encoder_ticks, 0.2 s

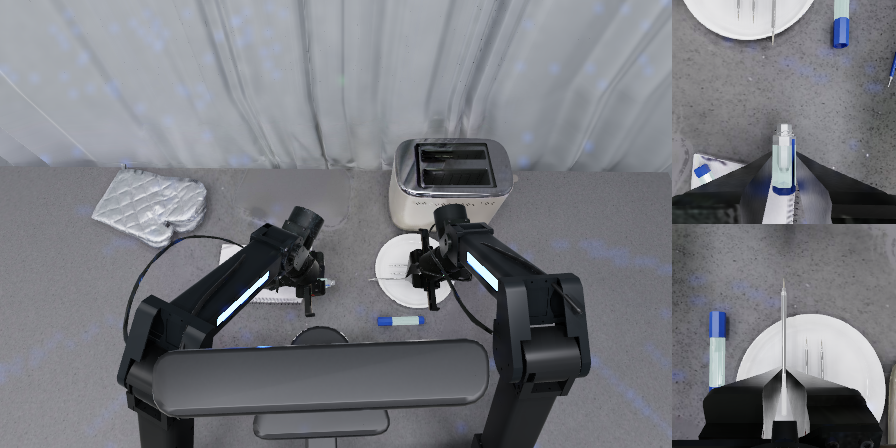R joints 1 115 70 -37 -21 93, 374 -185 74, 9 36 -93, 100 -4 8, 3. L joints -29 120 85 -43 11 -119, 366 8 104, 5 -28 -96, -100 0 -6, 18. Camera 70 -19 929, 47 -1 -89, -6 -100 -2
2055,3358,2847,1627,1808,3105,3,1720,3414,3019,1559,2178,693,18

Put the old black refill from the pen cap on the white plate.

2002,3362,2821,1691,1820,3041,0,1720,3414,3019,1560,2179,693,0
